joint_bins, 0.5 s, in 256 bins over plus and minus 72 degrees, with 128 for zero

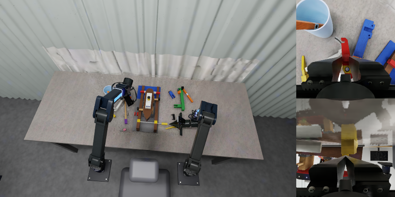R joints -15 149 72 -42 -66 -122, 319 -179 34, 4 94 -35, -100 4 0, 0. L joints -13 136 100 -34 -18 134, 518 191 104, 35 23 -91, 59 -81 2, 14. Camera -82 -27 1173, 47 2 -88, 4 -100 0

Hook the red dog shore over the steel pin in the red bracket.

128 128 128 128 128 128 0 132 109 92 133 118 98 0
